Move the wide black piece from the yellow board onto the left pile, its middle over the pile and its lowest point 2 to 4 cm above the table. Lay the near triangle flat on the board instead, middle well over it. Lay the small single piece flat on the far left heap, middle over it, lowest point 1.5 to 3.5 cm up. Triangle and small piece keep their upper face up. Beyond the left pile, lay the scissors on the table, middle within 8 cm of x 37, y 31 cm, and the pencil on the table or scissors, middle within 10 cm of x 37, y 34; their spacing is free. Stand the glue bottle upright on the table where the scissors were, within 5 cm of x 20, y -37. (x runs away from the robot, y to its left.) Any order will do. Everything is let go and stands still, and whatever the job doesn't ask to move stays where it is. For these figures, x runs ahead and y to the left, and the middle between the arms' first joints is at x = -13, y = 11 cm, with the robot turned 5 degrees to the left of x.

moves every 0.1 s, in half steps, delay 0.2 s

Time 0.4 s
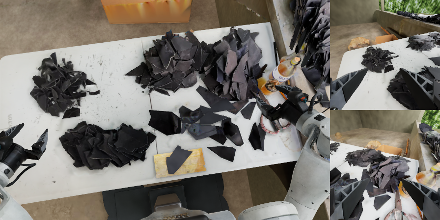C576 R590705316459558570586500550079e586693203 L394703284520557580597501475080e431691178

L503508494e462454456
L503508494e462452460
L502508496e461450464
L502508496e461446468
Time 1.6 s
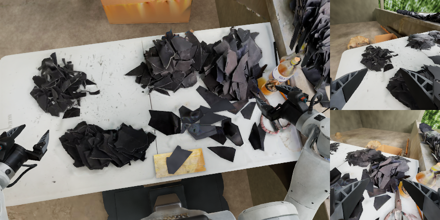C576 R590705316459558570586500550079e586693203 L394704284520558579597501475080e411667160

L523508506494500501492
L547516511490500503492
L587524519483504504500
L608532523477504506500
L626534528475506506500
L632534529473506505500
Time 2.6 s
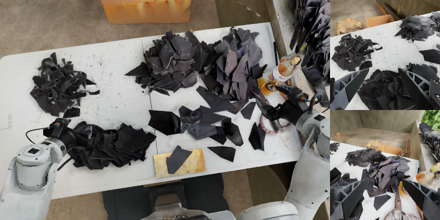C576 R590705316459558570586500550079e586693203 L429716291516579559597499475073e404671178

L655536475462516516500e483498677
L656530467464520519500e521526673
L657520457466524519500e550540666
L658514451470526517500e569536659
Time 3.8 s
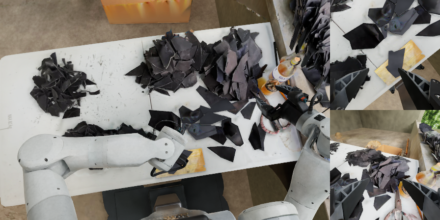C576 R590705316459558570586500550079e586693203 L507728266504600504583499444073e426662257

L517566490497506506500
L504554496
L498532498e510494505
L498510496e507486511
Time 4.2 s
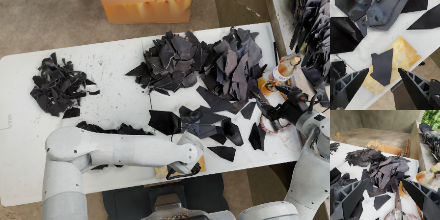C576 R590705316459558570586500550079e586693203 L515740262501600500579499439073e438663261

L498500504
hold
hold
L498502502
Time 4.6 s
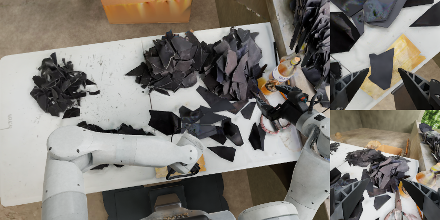C576 R590705316459558570586500550079e586693203 L515742261501600500579499439073e439662262

L494504501502498502500
L492506501e502470516
L492508501e504462520
L491504509
L496504504
L500504502
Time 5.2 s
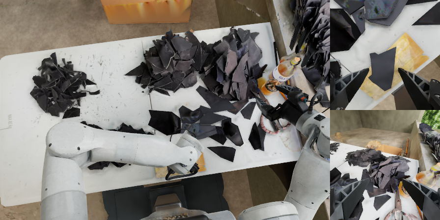C576 R590705316459558570586500550079e586693203 L514744261500600500580500440073e440659264

L500504500e507476513
L500506500e509472515
L495504506
L498506502
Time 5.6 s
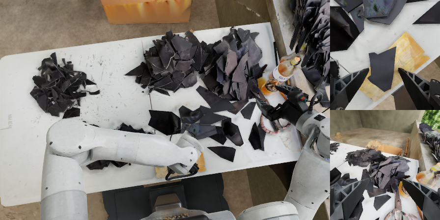C576 R590705316459558570586500550079e586693203 L514744261500600500580500440073e440657265

L500506500
L500506500e505488507
L500506500e505486507
L500500500
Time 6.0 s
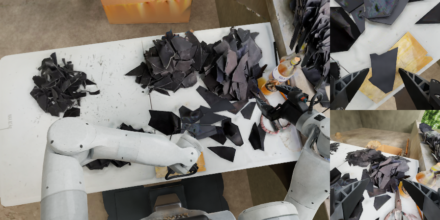C576 R590705316459558570586500550079e586693203 L514745262500600501580500440072e441655266

hold
hold
hold
hold
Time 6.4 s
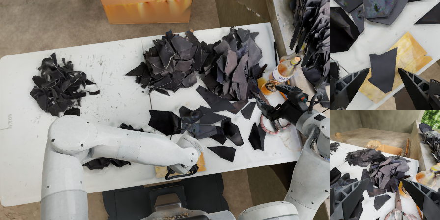C576 R590705316459558570586500550079e586693203 L514745261500600501580500439072e442653267

L500498500
L500498500500500500460
L500500502500500500460
L500500502500500500460
L500500502500500500460
L500500502500500500460
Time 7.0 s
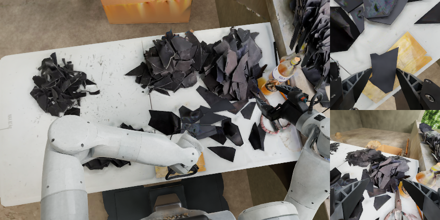C576 R590705316459558570586500550079e586693203 L514745261500600500580500440057e442653267

L500500502500500500460
L500492502
L500486500
L502470500
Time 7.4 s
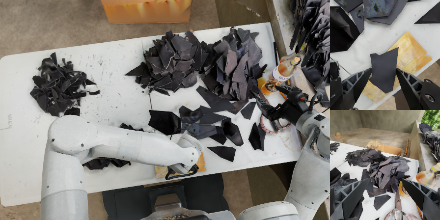C576 R590705316459558570586500550079e586693203 L514745261500600500580500440057e442653267

L502460498
L502454502e499458512
L502454500e501452512
L502472504
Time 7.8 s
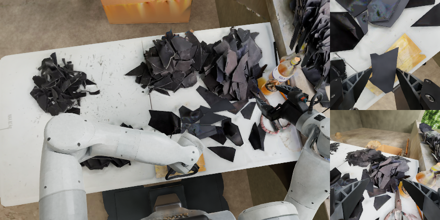C576 R590705316459558570586500550079e586693203 L514739261500600500580500440057e441650268

L502490500
hold
hold
hold
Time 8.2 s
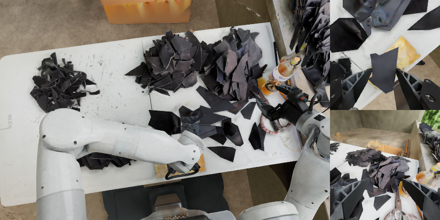C576 R590705316459558570586500550079e586693203 L514735262500600500580500440057e442645269

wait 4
L483484504
L467468509
L425470523
L395480530
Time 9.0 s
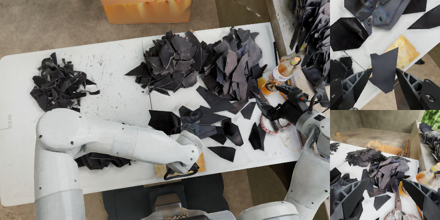C576 R590705316459558570586500550079e586693203 L512732262500600500580500440057e438643268

L372492534
L368498533
L366502531
L368504531
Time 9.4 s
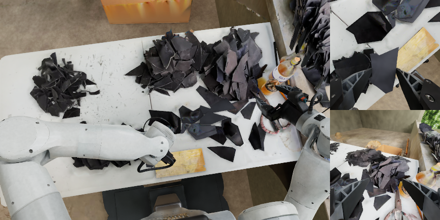C576 R590705316459558570586500550079e586693203 L490729268500600501579500439057e419637261

L379510526
L389516525
L428528515
L463536506e493494491
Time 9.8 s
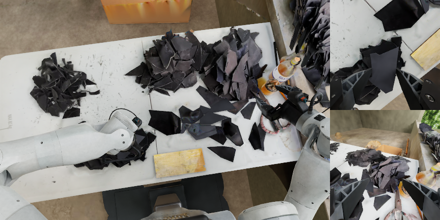C576 R590705316459558570586500550079e586693203 L465730275500600501579500438057e401634246

L488530499e505484511
L488520501
L494510499500500500518
L496506498500500500518
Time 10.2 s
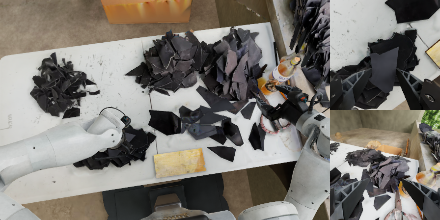C576 R590705316459558570586500550079e586693203 L458735276500600501580500439057e398634242

L498504498500500500515e502492504
L498504498e504492504
hold
hold
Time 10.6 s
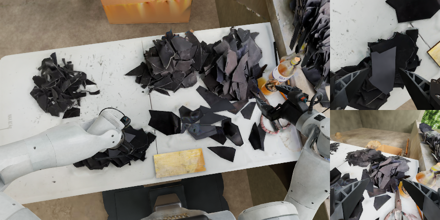C576 R590705316459558570586500550079e586693203 L457736277501600501580500439074e398633243

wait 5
L496478502
L492458503500496500500
L453460530502480498505
L416472554502466498505e477466464
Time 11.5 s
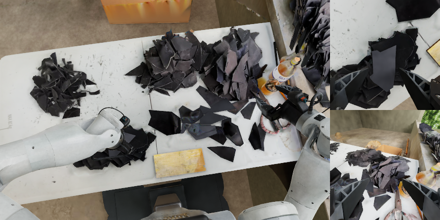C576 R590705316459558570586500550079e586693203 L457734276500600500580500440074e398631242

L389484569504454500500e479470466
L380492573506452501500
L379498568504452500500
L381500567502452500500
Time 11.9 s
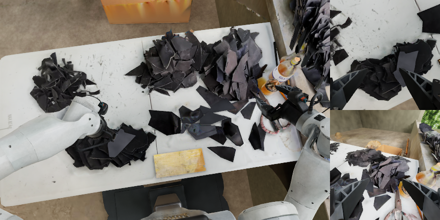C576 R590705316459558570586500550079e586693203 L440729287501600502592499461078e394626236

L389510565504456500500
L396524560504458500500
L421550543502468500500
L443566533502478500500
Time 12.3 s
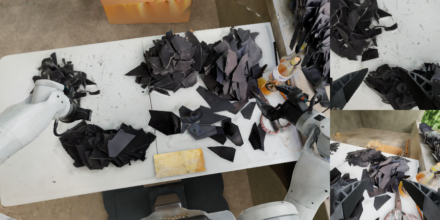C576 R590705316459558570586500550079e586693203 L416730300501600505600500494078e393627234

L473566511498488500500e521522534
L490556501e519516528
L496532498
L496512496
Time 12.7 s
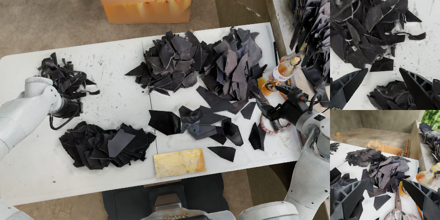C576 R590705316459558570586500550079e586693203 L407742306500600506600499507078e396632240

hold
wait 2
L496504498
L494506495500498500500
L494506495
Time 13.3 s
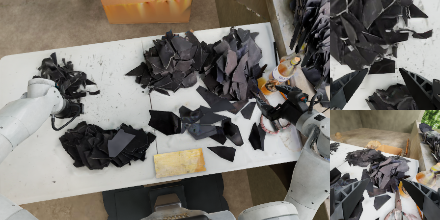C576 R590705316459558570586500550079e586693203 L406744306500600505600500507078e397633241

L496506496
L498506498
L498506498e505490509
L498506498e507488511
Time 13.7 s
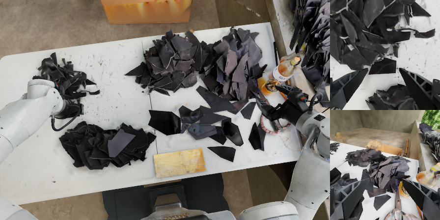C576 R590705316459558570586500550079e586693203 L406745306500600506600500508078e397633241

L496502500
L498504502
L500504502
L498506500
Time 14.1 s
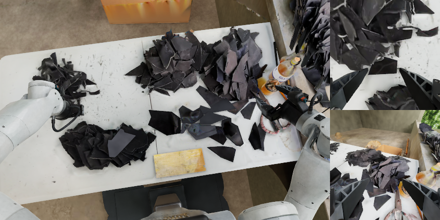C576 R590705316459558570586500550079e586693203 L406746305500600505600500508078e398632243

L498506498
L500500500
hold
hold
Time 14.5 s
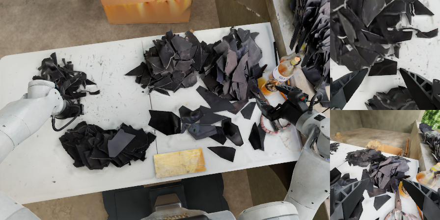C576 R590705316459558570586500550079e586693203 L406747306500600506600499508078e399632243

hold
L500502500
hold
L500504500500500500495
L500504498500500500495
L498502498500500500492
L498502498500500500492
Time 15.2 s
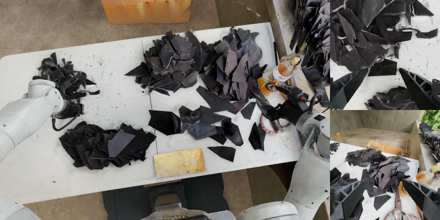C576 R590705316459558570586500550079e586693203 L406747306500600506600500508077e399632243

L498502498500500500492
L498502498500500500492
L498502498500500500492
L498502498500500500492
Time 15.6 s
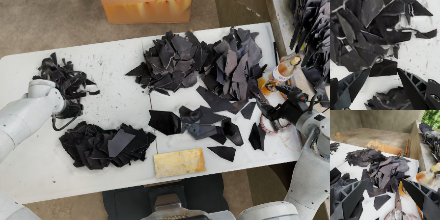C576 R590705316459558570586500550079e586693203 L406747306500600506600499508066e399632243

L498502498500500500495
L498502498500500500495
L499500494500500500506
L499496488
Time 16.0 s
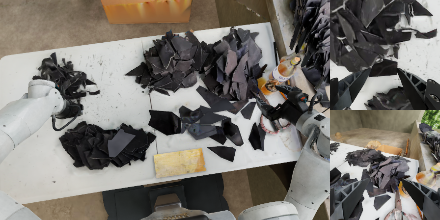C576 R590705316459558570586500550079e586693203 L406747306500600506600499508065e399632243

L502494484
L505494486e496484498
L505482490e496478496
L503470490
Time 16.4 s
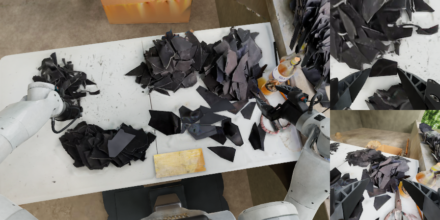C576 R590705316459558570586500550079e586693203 L406746304500600506600499508065e398632242

L502454498
L502444500
L502462504
L504486504
